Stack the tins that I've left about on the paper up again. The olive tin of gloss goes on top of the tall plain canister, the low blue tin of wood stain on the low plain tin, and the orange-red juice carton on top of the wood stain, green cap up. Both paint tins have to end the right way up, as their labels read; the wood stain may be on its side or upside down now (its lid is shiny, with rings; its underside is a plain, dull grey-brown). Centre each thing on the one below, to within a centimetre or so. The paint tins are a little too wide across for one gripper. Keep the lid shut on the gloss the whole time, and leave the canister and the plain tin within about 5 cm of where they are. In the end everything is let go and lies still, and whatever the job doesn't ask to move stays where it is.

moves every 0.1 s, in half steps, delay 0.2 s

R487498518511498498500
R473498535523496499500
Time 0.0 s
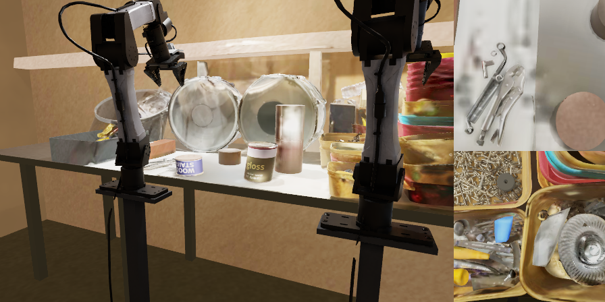C511 R614495454520588543591499459094 L451494528519587546591501459094

R437506551533488499500
R410506558540482499500
R383512564545476502500
R377518567548474505500
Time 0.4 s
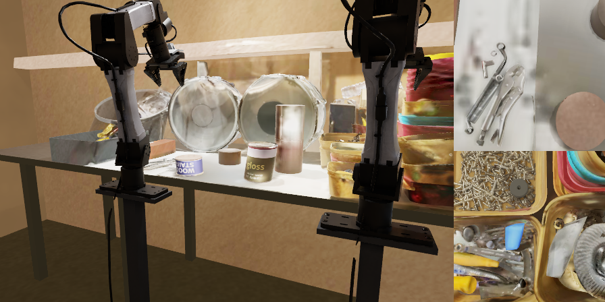C511 R608499458518586548593501463094 L451494528519587546591501459094

R374530567549474508500
R375532566549476508500
R375530566549478508500
R375524566549482510500
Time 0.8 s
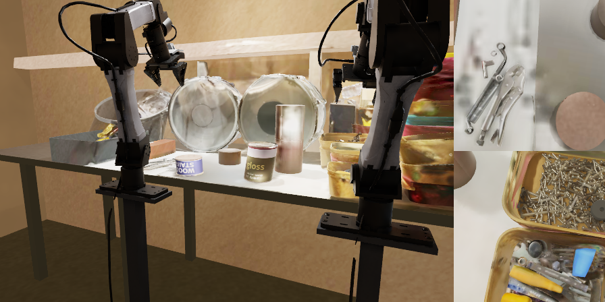C511 R585508465504578563598508484094 L451494528519587546591501459094

R372522563548484512500
R368520558545486512500
R368520551540486513500
R372524546534486514500
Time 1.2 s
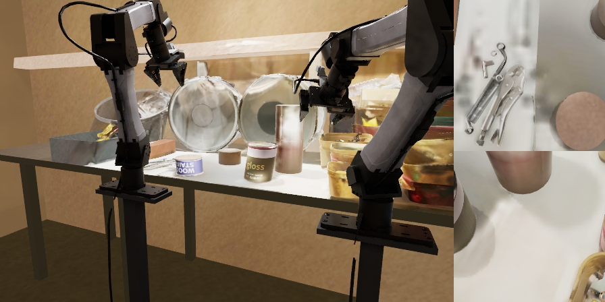C511 R562521470488569572599511505094 L451494528519587546591501459094

R395534538522490511500
R413538526516492509500
R444520524513498506500
R463506521513500506500
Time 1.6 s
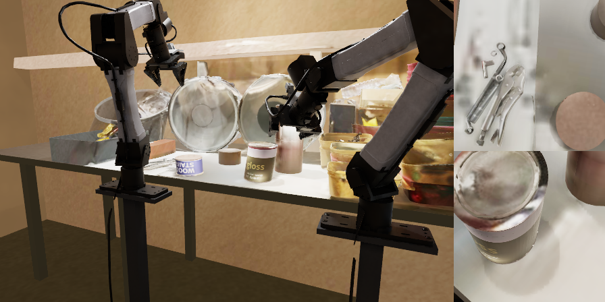C511 R541532473477563574597512520094 L451494528519587546591501459094

R482490519511504508500
R491488513510504507500
R496490509507504505500
R497494508505504503500
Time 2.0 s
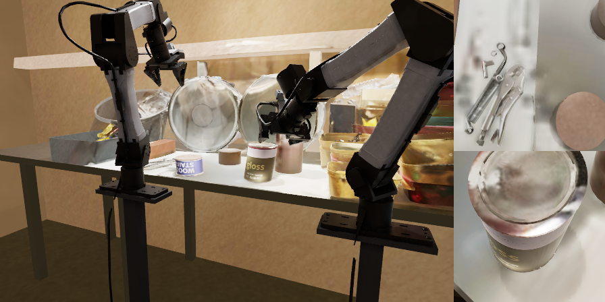C511 R535535475475562575597512523094 L451494528519587546591501459094

R497494505505504503500
R497494505505504503500
R497496505
R499498504
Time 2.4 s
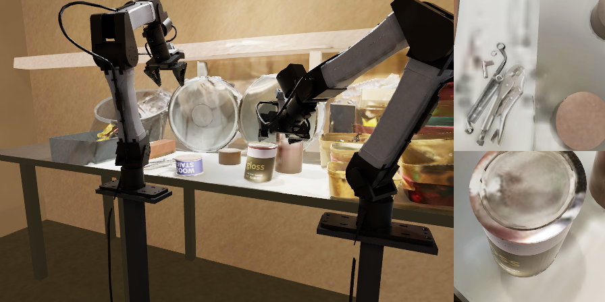C511 R535534475475560576597513522094 L451494528519587546591501459094

hold
hold
hold
hold
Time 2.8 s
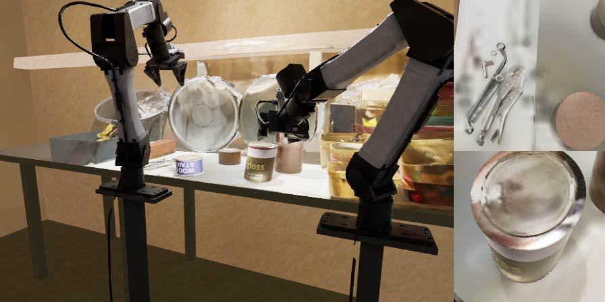C511 R535534476475559577597514521094 L451494528519587546591501459094

R483502517508488503500
R466502537516478509500
R468528548513476506500
R477542550510476503500
R485536541509480501500
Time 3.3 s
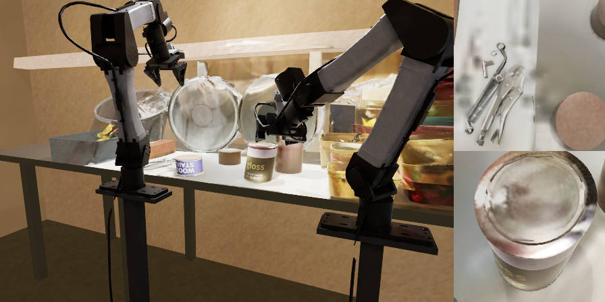C511 R533537478472557577596514524094 L451494528519587546591501459094

R484534540504482501500
R483530542503484500500
R484532543500488500500
R485510536504490501500
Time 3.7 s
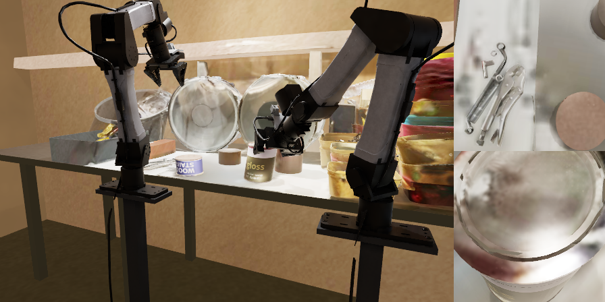C511 R532547484469559575595514529094 L451494528519587546591501459094

R480484542508490503500
R474468550511492505500
R476470554511492505500
R479476547508492503500
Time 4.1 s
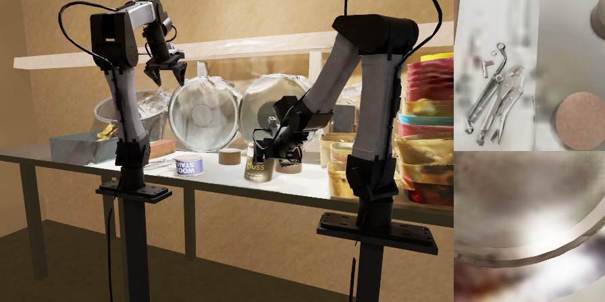C511 R531555487469562572595513530094 L451494528519587546591501459094

R484480540506494502500
R484476533506494502500
R485478531505494503500
R487480532505494503500
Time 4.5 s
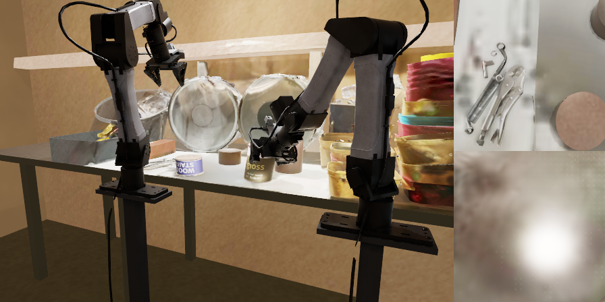C511 R529555491468562572594513530094 L451494528519587546591501459094

R486482534505494503500
R487482532506494502500
R488478528506494502500
R490476525508494503500
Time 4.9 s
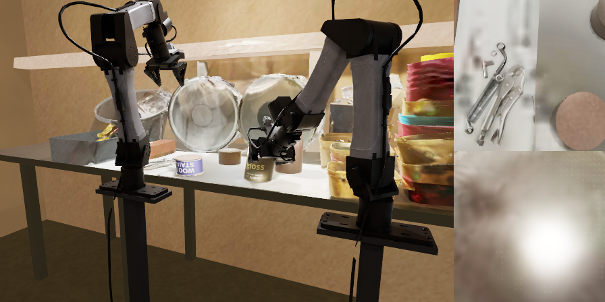C511 R529555494469562572594513530094 L451494528519587546591501459094

R491474523508494503500
R492476521506494502500
R491478520506494502500
R492478519506494502500
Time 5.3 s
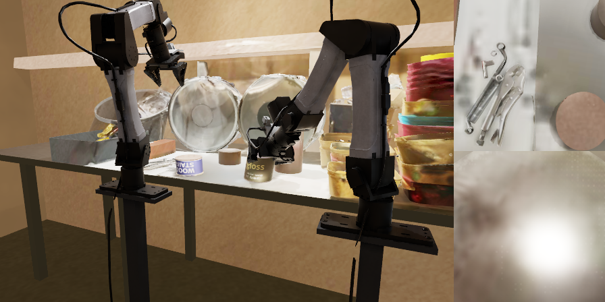C511 R528555494468561572594513530094 L451494528519587546591501459094

R494482515503494502500
R495492507
R496498502
R497502498
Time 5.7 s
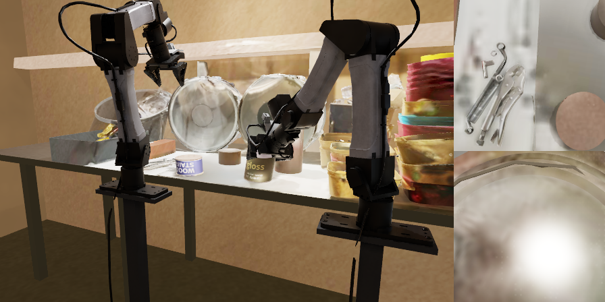C511 R528552497467559573594513532094 L451494528519587546591501459094

R500504497
hold
hold
R501502498498500499482
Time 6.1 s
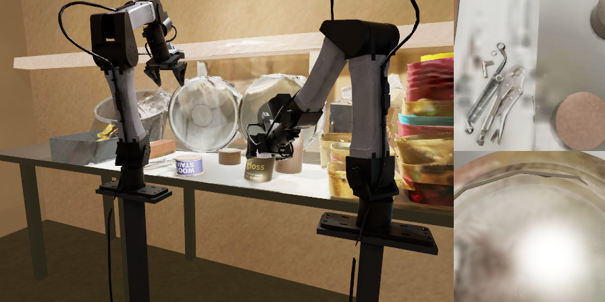C511 R527552497465559573593514533094 L451494528519587546591501459094

R501502498500500500482
R500502500500500500487
R500502500500500500487
R498502499500500500487
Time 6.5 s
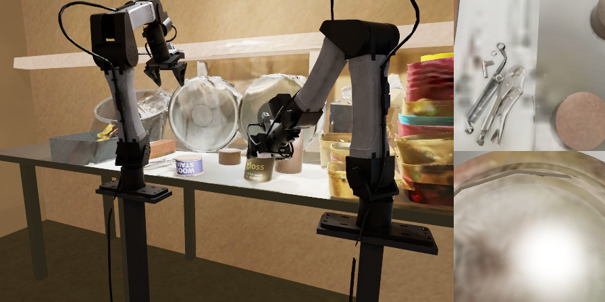C511 R527552497465559573593514533090 L451494528519587546591501459094

R505498486491500496490
R510494475481500492490
R512464472480500491490
R516434467481498492490
R517390473489498495490
R515348489
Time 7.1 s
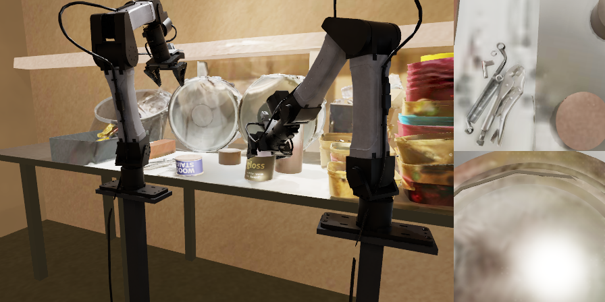C511 R528551496467565568594513532090 L451494528519587546591501459094

R513312506509500504490
R514298512514500508490
R515304506513500506490
R517316500509498504490
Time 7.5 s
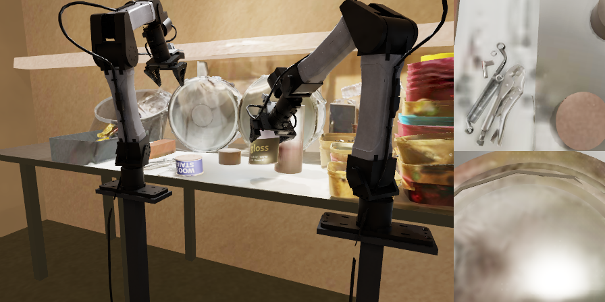C511 R530535495469571564594512532090 L451494528519587546591501459094

R519322501509500504490
R523324506511500505490
R524344517513502506490
R526370529509504504490
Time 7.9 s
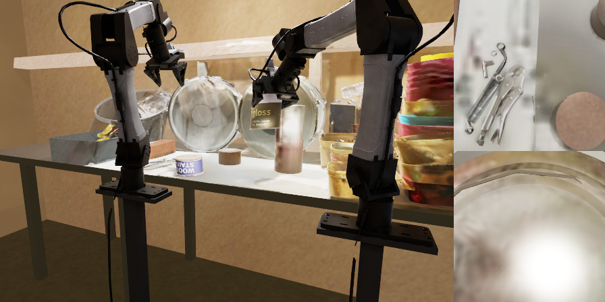C511 R531507498468567567594513532090 L451494528519587546591501459094

R531406536508506503490
R533422540506508502490
R542434547509510504490
R548436556512510504490
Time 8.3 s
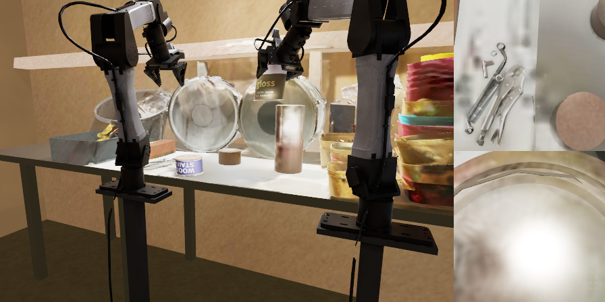C511 R536488504469564570595513530090 L451494528519587546591501459094

R556450562514508505490
R560460564515506503490
R559472559515504503490
R555474554515502503490
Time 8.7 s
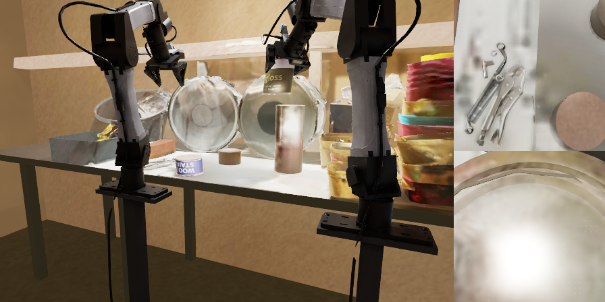C511 R545484514473564572596513523090 L451494528519587546591501459094

R542470545515500503490
R531464536517500504490
R514458522518498503490
R502454511518496503490
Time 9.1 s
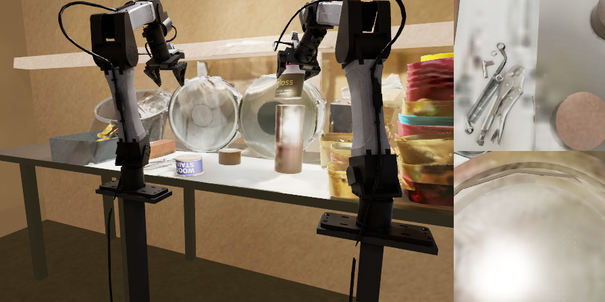C511 R555488522477566572597514519090 L451494528519587546591501459094

R494450508518496503490
R494450508518498503490
R496452509518498503490
R497456508517498504490
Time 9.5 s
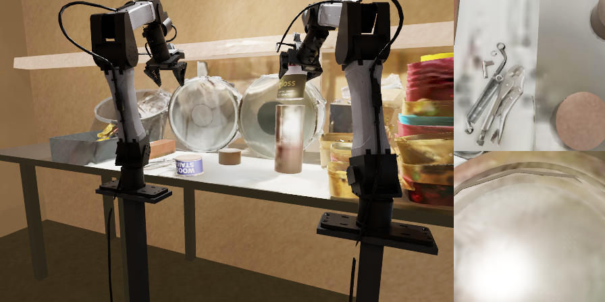C511 R556488523476566572597514519090 L451494528519587546591501459094

R497458508517498504490
R497462508515500503490
R500464507513500502490
R502470504512500501490
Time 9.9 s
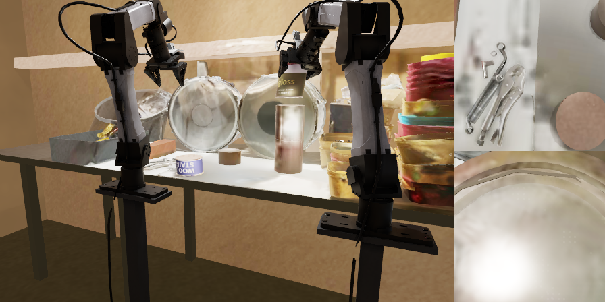C511 R556487523475564573597514521090 L451494528519587546591501459094

R502478501509500501490
R501488498
R502494494
R501496491
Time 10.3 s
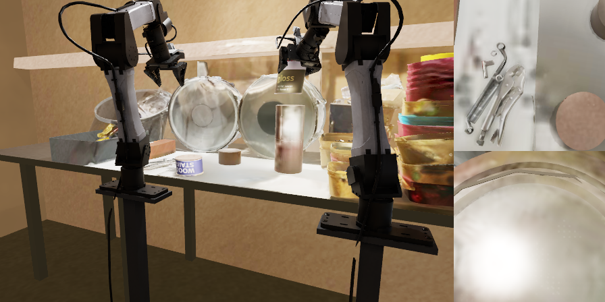C511 R556483525474560576597514522090 L451494528519587546591501459094

R501498491
R501498491
R500500493
R501506496
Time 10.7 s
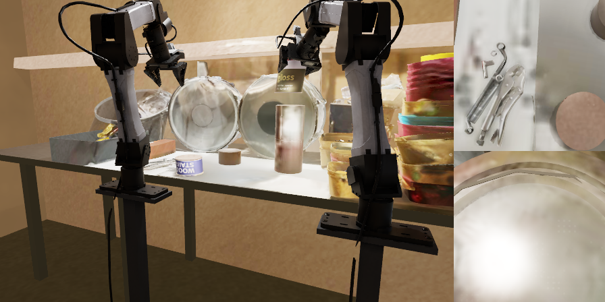C511 R556483525474559577597514522090 L451494528519587546591501459094

R501510498
R500512500
R499508502
R499506502
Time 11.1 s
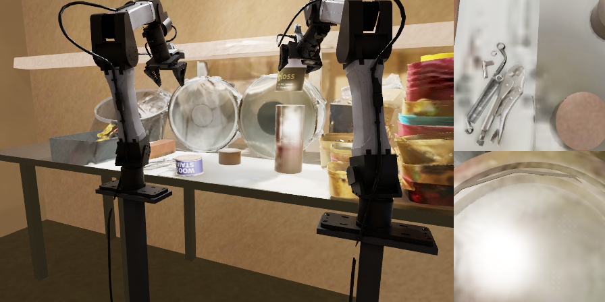C511 R556482524474559577597514522090 L451494528519587546591501459094

R499506502
R499506502
R499504502
R499504502
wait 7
R502512504501500498490
R503522507504500498490
R502536504
R503534495503502500490
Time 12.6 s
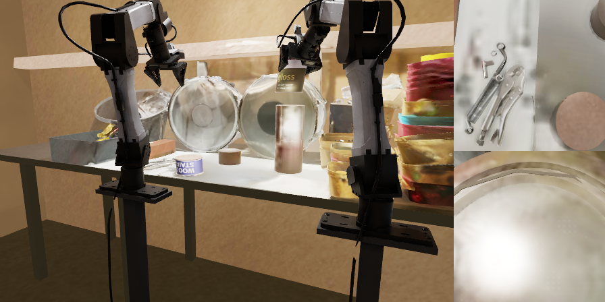C511 R556484524474559576597514522090 L451494528519587546591501459094

R503510492508500499490
R503492492511500498490
R504498491506500499490
R503502492
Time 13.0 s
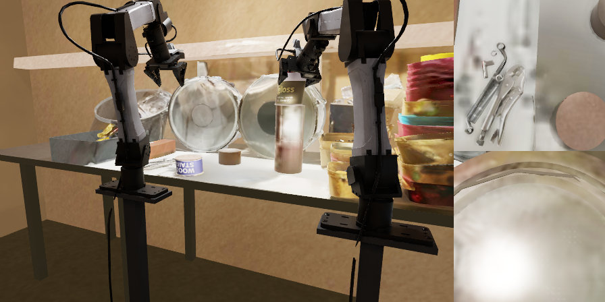C511 R556493524475562574597514521090 L451494528519587546591501459094

R503502492
R503502492
R503502492
R503502492
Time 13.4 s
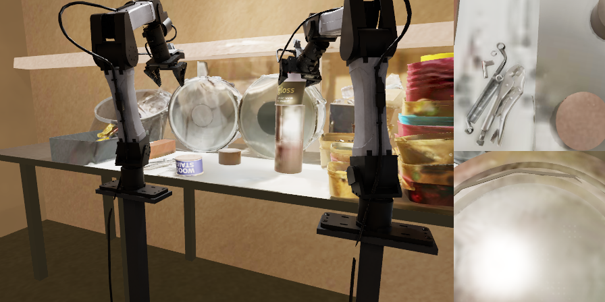C511 R556493524475560576597514521090 L451494528519587546591501459094

R503502490
R503502490
R501502491
R503502492
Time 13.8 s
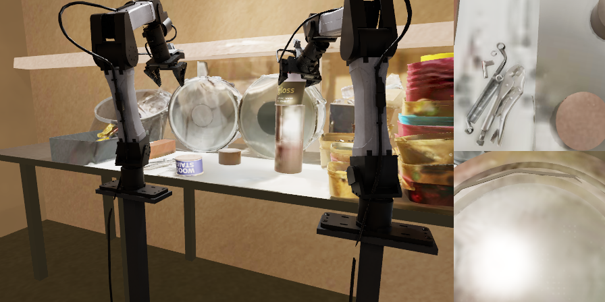C511 R556493524475560576597514521090 L451494528519587546591501459094

R502502494
R502502494
R503502495
R502502497
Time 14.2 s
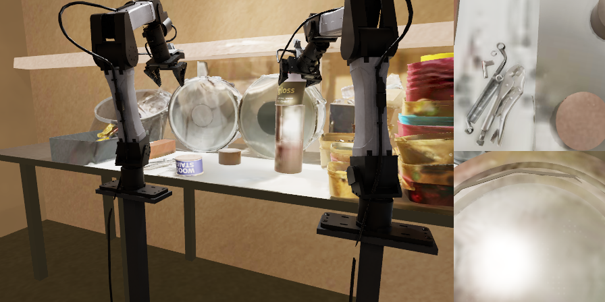C511 R556493524475560576597513522090 L451494528519587546591501459094

R502502497
R502502497
hold
hold
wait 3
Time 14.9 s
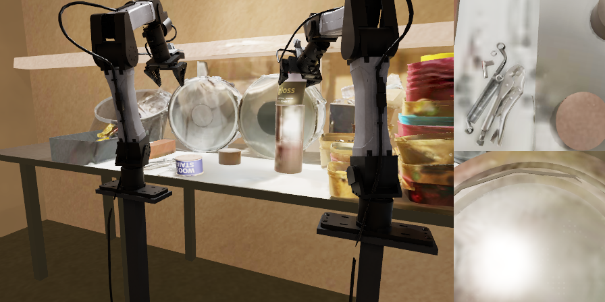C511 R556493523475560576597513522090 L451494528519587546591501459094

R500502500500502500514 L497498510512478496500
L494494518526456494500
R501498496 L507506500536446491500
R503502492 L518506481543442488500
R503512490 L526518467548444485500
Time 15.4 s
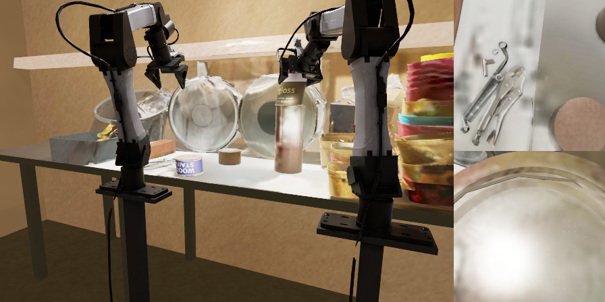C511 R556492523475559577597513522093 L452497529515586549595502468094

R503516485493500500500 L527528465548442480500
R505518476493500500500 L522548466547444479500
R505520469491498499500 L518556468546444476500
R512530452487500498500 L511564471542446476500
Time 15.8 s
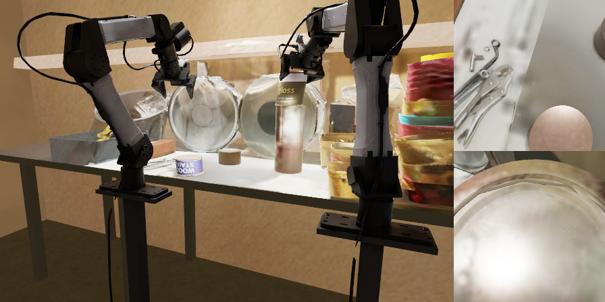C511 R557489521475558578597513522093 L460506519509577563599502483094

R517536438482502497500 L509568470540450475500
R532540424475506494500 L505568472539454473500
R543538415471510492500 L505570472536458474500
R571542393468516490500 L503568475533462474500
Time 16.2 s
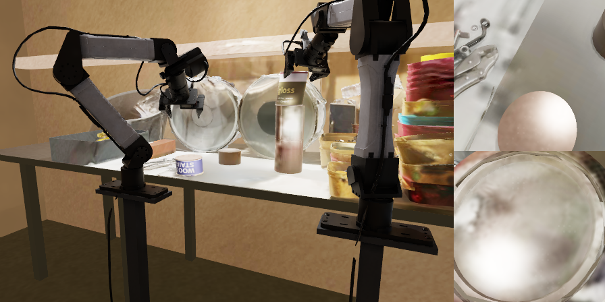C511 R560488513477558578597513520093 L466522509503569572600499497094

R595552369462522488500 L506570477531466478500
R610558352458528487500 L506570477526470487500
R610558345455530488500 L503566478524476490500
R604562346451532490500 L502552484525482493500
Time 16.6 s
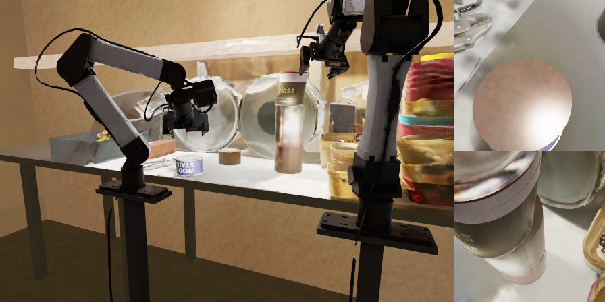C511 R572487496485564576599511510093 L469537502499562578599492508094

R603564348448534490500 L495542489524486497500
R603562362447536495500 L492524497522490501500
R601558375450538499500 L489512505519494504500
R595554398453536501500 L487496508518496503500
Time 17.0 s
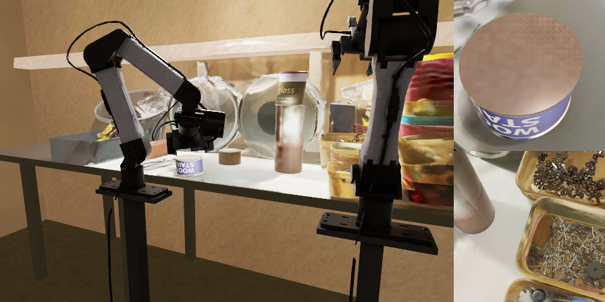C511 R591487474504573569599506488093 L471549498492558581599493515094

R587540415459532503500 L486490510514500505500
R570532442467524506500 L486488510513502506500
R559532461470520508500 L486486510511502508500
R533534482474510509500 L486486510513502509500
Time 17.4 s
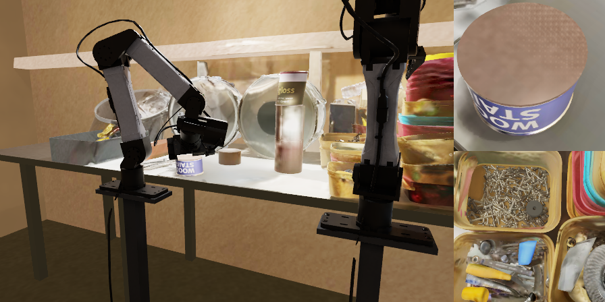C511 R608491458520582554594501465093 L471551497491556582598490518094

R514532490479504509500 L484486508513502509500
R503526495483500507500 L484488508510502510500
R505524496484500508500 L484492506507502510500
R505522496485500507500 L488494504503502510500
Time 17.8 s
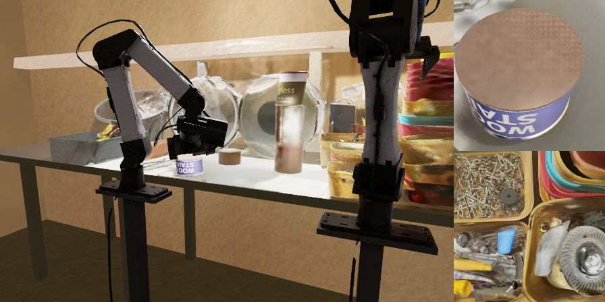C511 R613492455523584549591499459093 L471550498491554584598489517094

R504522498485500507500 L492496501501500508500
R503520500487500505500 L494498501
R501514498489500505500
R500506497
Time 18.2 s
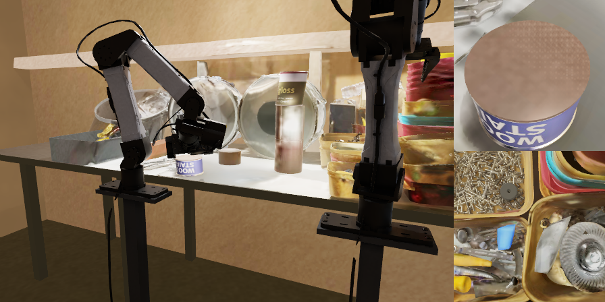C511 R614493454521586546591500459093 L470549498490551585598492516094

hold
hold
hold
hold
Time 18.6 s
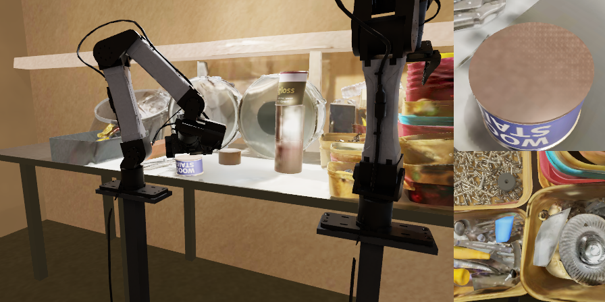C511 R614495454520588542591500458093 L469549498489551585598493516094

hold
L518520506500504493500
L532538513500506486500
L529554521503508490500
L520558527503508495500
L512548531502506497500
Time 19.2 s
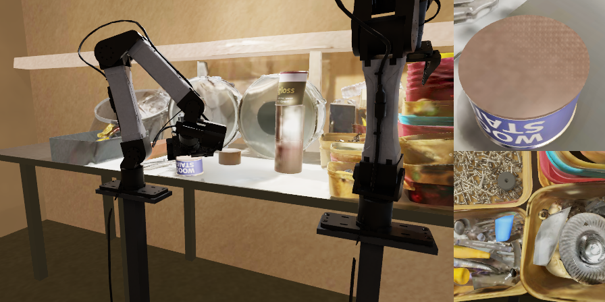C511 R614495454520589542591500458093 L470552499491551585599493515094

L510536534502504497500
L511520537502502494500
L512510535503502492500
L512504531504504491500
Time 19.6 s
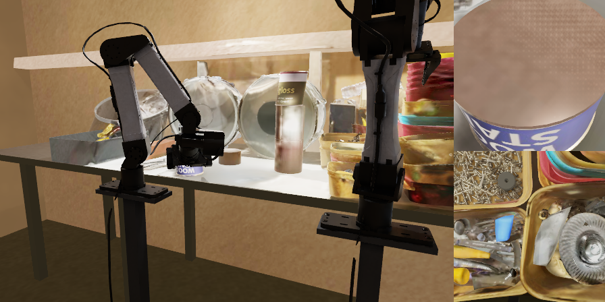C511 R614495454520589542591500458093 L469560503489551585599496515094

L513500526505504489500
L514496525505504489500
L514494525505502486500
L515494523505502486500
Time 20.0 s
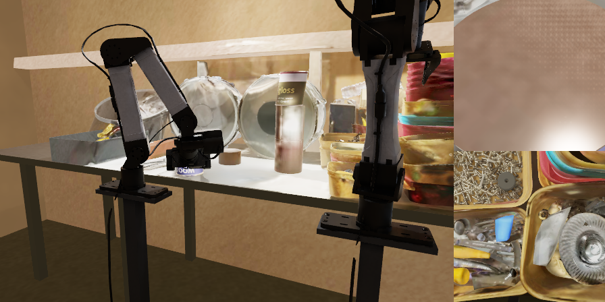C511 R614495454520589542591500458093 L467562507488551585599498515094

L515494520505502486500
L516494519505502486500
L514494518503502485500
L514494518503500485500
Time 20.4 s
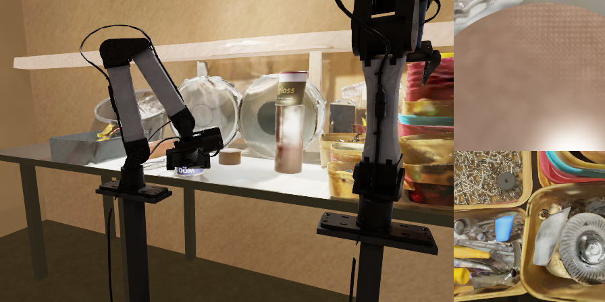C511 R614495454520589542591500458093 L467562510488551585599499514094

L513494516503502485500
L513496516503502485500
L511498515502502487500
L512498514500502486500
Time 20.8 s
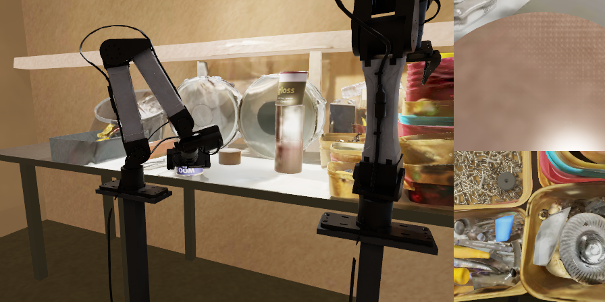C511 R614495454520589542591500458093 L467562512488550586599499515094

L512498514500502486500
L511500513500500486500
L508500513501500488500
L507500510501500488500
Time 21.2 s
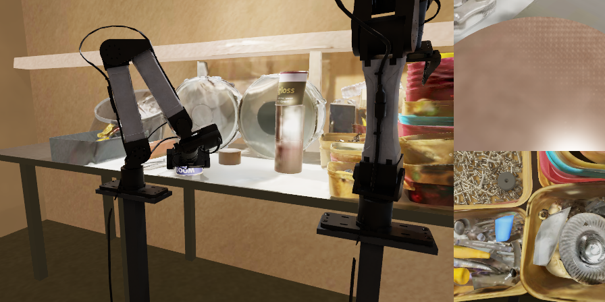C511 R614495454520589542591500458093 L466562513488550586599499515094

L510500507501500488500
L509500504501500488500
L509500504499500487500
L509500504499500487500
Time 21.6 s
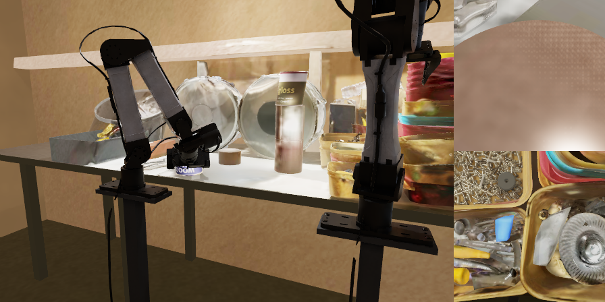C511 R614495454520589542591500458093 L466562514487550586599499515094

L509500504501500488500
L509498504501502488500
L510498503501502491500
L510496503501502491500
L509496501502500494500
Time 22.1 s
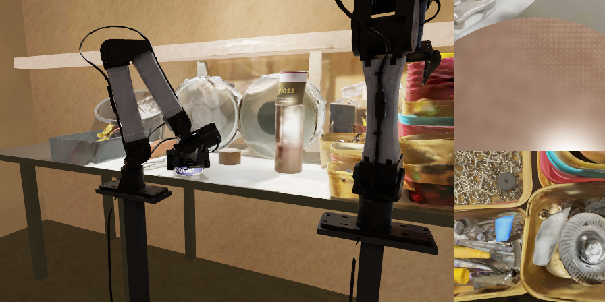C511 R614495454520589542591500458093 L466563514488550586599497515094

L504496501
L504496501
L504496501
L504498501
